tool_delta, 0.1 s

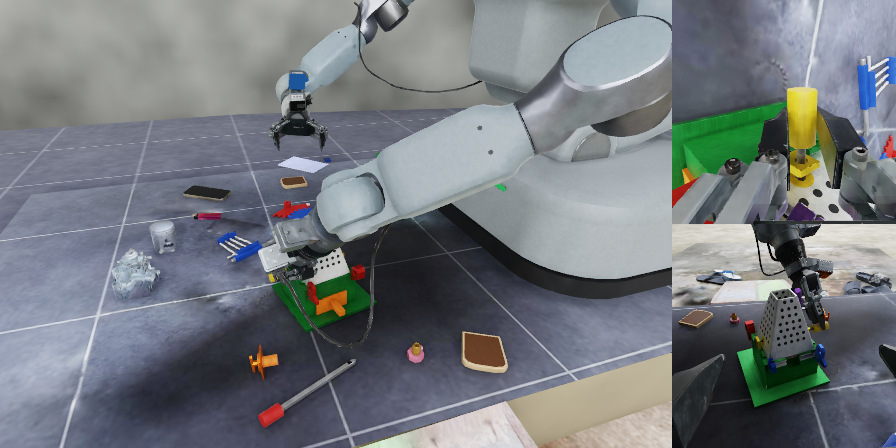R -83 324 967, 13 29 -95, -99 -7 -16, 101. L -113 489 688, -46 75 47, -39 -65 65, 18. Camera 584, 0 48 88, 100 0 0

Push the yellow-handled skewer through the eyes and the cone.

R500500500500500500501 L495499500500495500496
